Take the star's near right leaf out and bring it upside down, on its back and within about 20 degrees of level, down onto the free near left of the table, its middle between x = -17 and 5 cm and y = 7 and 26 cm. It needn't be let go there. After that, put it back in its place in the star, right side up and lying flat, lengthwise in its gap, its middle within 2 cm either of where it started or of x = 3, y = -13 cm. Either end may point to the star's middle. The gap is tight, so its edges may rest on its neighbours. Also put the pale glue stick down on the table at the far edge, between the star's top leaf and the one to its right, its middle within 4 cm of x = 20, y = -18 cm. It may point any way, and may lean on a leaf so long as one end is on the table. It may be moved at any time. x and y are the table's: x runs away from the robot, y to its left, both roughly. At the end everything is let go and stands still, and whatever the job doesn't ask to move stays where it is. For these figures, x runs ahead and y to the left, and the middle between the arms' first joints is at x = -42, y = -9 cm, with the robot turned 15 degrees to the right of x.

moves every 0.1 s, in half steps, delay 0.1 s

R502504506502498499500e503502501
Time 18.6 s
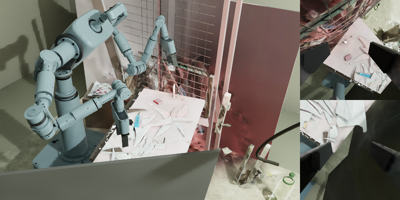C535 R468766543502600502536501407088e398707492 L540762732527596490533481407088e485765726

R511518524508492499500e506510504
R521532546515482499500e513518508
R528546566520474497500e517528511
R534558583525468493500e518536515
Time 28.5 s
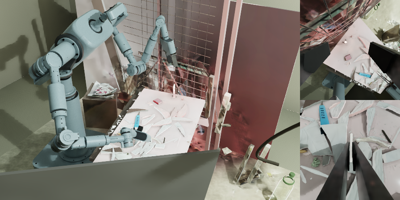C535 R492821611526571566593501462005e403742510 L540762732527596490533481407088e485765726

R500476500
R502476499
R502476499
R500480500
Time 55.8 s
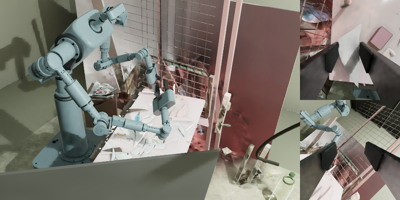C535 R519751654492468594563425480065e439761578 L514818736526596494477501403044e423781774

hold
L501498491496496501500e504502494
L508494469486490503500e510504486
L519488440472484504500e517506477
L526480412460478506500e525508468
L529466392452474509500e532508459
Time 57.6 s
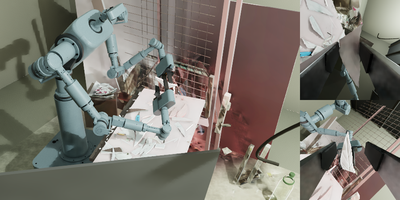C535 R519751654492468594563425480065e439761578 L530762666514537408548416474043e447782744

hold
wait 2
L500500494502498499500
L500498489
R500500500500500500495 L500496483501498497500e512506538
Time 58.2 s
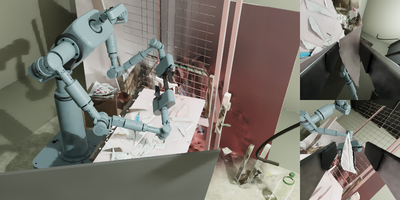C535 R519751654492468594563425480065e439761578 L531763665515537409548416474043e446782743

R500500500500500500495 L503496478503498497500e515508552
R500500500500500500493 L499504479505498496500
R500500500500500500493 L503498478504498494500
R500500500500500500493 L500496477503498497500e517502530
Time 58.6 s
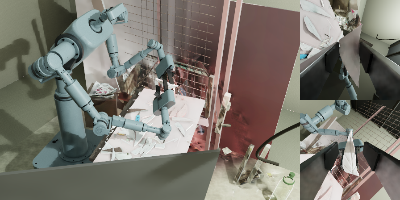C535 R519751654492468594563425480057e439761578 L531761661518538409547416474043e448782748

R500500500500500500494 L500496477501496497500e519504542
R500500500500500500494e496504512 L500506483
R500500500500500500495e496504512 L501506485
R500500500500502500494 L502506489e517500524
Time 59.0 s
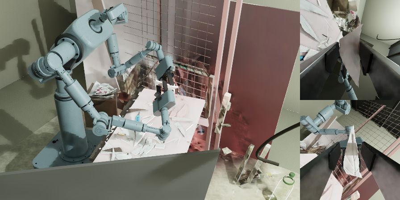C535 R519752652493469595563425480047e439761578 L531761656521539410545415473043e451782753

L501504491e522500532
R500500500500500500493 L499504498
R500500500500500500493
R500500500500500500493
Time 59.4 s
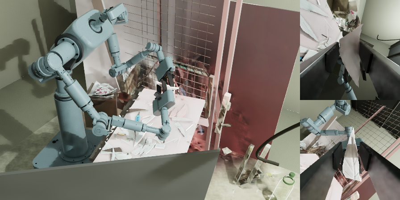C535 R519752653492469595562424480038e438762578 L532762654521539410546415473043e452783756

R500500500500500500493
R500500500500500500493
R500500500500500500493
R500500500500500500493
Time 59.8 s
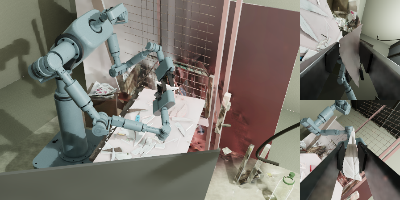C535 R519752653493469595562424480028e438762578 L532762654521539410546415473043e452783756

R500500500500500500493
R500500500500500500493
R500500500500500500495
R500500500500500500495
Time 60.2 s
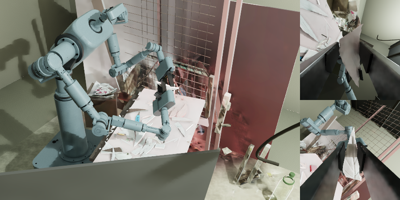C535 R519752653493469595562424480025e438762578 L532762654521539410546415473043e452783756

R500500500500500500506 L501500502502500499527
L501500502502500499527
R501496496 L499496504500500500530
R500492494 L497492510500500500518e511500526
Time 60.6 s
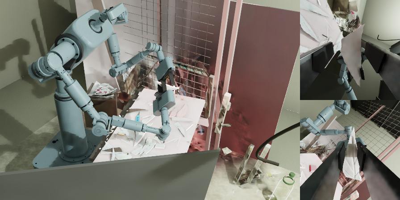C535 R519751652493468595562424479025e438762578 L532762654520540411546415473070e453783756

R500488489 L497486514e517500530
R501484485 L496484518
R501482485 L498480518
R502482482 L498480518
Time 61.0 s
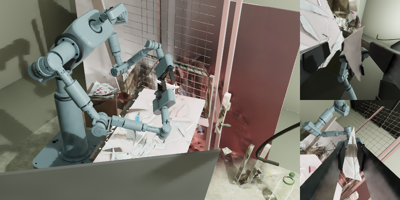C535 R519748651492468595563425480025e438762578 L531759657520540411545415473088e455782761

R502486487e499500504 L498484513
R501490491e501502508 L500488511
R502494495 L500494506
hold
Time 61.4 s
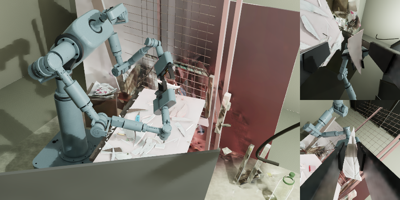C535 R520746647493468595563425479025e438762577 L530756660520540411545415473088e457782762

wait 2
L512504509506500494500e506498494
L543518536524498479500e521496475
L576526570543494465500e538492457
L590524597552492462500e547488447
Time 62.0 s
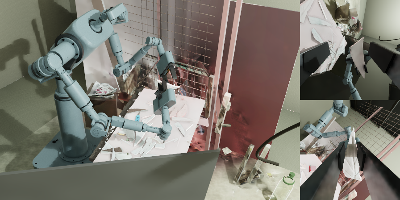C535 R520746647493469595563425480025e438762577 L537759666526549417536415461088e460781758

L584516608554494468500e548484444
L561508599546494479500e544482450
L535500562526494490500e526488467
L512496521509498497500e512494487
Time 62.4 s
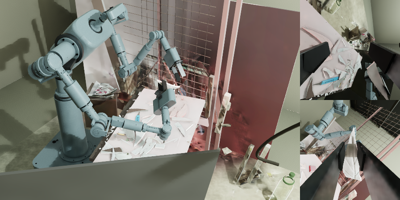C535 R520746647493469595563425480025e438762577 L552763688542569441522429433088e468779748

L503498503
hold
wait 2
R496504512496498499500e502498499
R483518542483490495500e508492499
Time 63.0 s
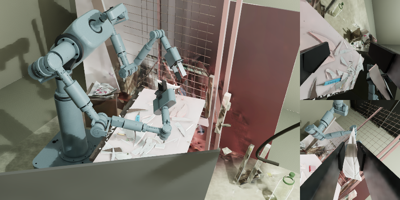C535 R519746648493469595563425480025e438762577 L553763690543570443522431431088e469778747

R466538578469482490500e520482501
R454562602453476483500e526476501
R439588607441470477500e534468500
R433612592432466469500e539462501
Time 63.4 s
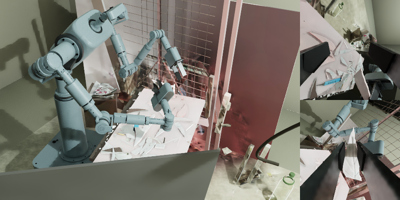C535 R512756662479492597559419506025e441759577 L553763690543570443522431431088e469778747

R436636564426464461500e540456500
R448650527424464453500e540454498
R470652487422464448500e539450497
R498640452425464444500e541446496
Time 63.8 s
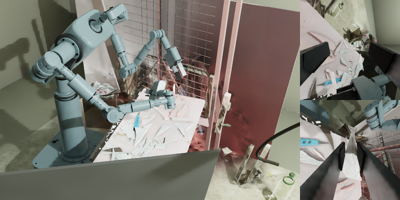C535 R498790675462560571520431569025e451748577 L553763690543570443522431431088e469778747

R524618425430464442500e537448497
R547592411435466445500e533450497
R559562411444468452500e529452498
R561536421455472459500e523460498
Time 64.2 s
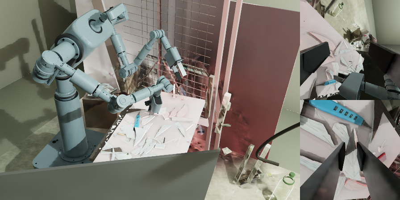C535 R503812661481595526481470594025e458739576 L553763690543570443522431431088e469778747

R551518441468480469500e516470496
R532506465481488483500e510482498
R512502487494496494500e504494499
R502500499
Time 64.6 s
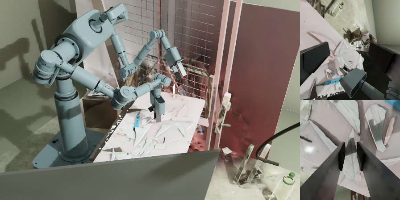C535 R514817648502600500463501593025e461732576 L553763690543570443522431431088e469778747

hold
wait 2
R500506500
R500512500
R499518503
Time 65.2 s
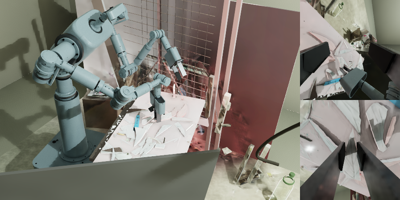C535 R514817648503600499462502593025e462732577 L553763690543570443522431431088e469778747

R499522504
R499522504e503494503
R499520503e504490501
R499516498
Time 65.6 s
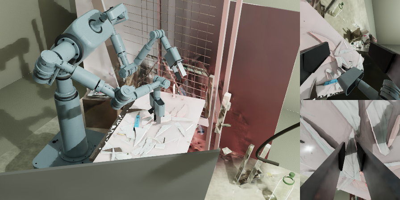C535 R514822649503600500462501592025e461733578 L553763690543570443522431431088e469778747

R500514500
R500512500
R500512500
R500510500
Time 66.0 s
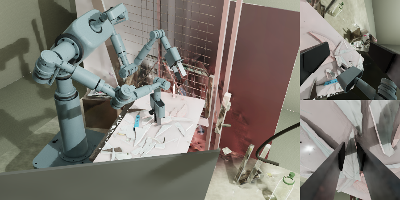C535 R515825649503600499462502593025e461732578 L553763690543570443522431431088e469778747

R498508501e506488498
R498504501500500500514e507488495
R501500497500500500512
hold
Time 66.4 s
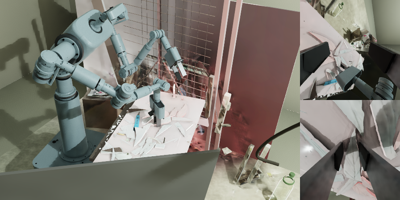C535 R514827649503600500462501592036e462732578 L553763690543570443522431431088e469778747

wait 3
R500494500
R500488500
R500482500
R500476500
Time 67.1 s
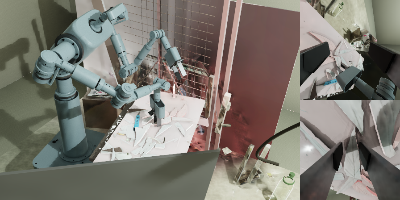C535 R514825650503600500462501592037e462731578 L553763690543570443522431431088e469778747

R502474499500500500513
R502476499500500500513
R500476500500500500515e510476492
R500474500500500500512e512474491
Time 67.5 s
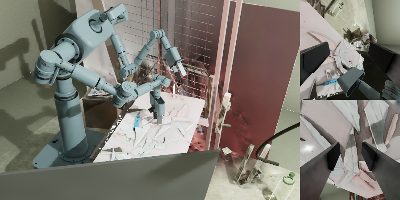C535 R514820650503600500462501592054e463729577 L553763690543570443522431431088e469778747

R504474499499500498515
R502474499499500498513
R500480500
R502486499
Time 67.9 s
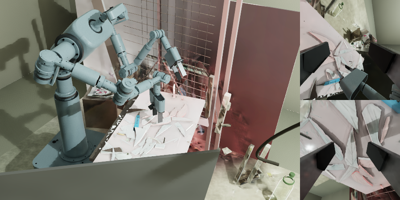C535 R514814650504600500461502592074e465725576 L553763690543570443522431431088e469778747

R502492499
hold
hold
hold
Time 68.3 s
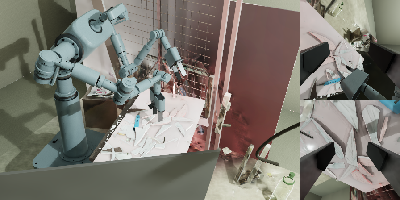C535 R514813650504600500461502592074e465724576 L553763690543570443522431431088e469778747

hold
hold
hold
hold
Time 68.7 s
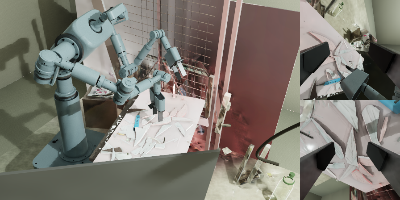C535 R514813650504600500461502592074e465724576 L553763690543570443522431431088e469778747

hold
hold
hold
hold
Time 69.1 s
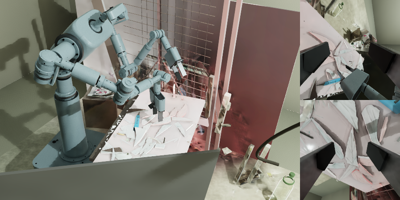C535 R514813650504600500462502592074e465724576 L553763690543570443522431431088e469778747

hold
hold
hold
hold
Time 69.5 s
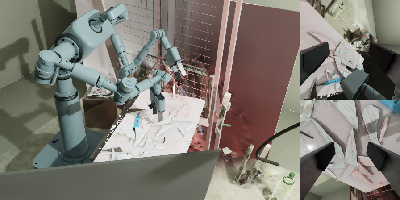C535 R514813650504600500462502592074e465724576 L553763690543570443522431431088e469778747

done
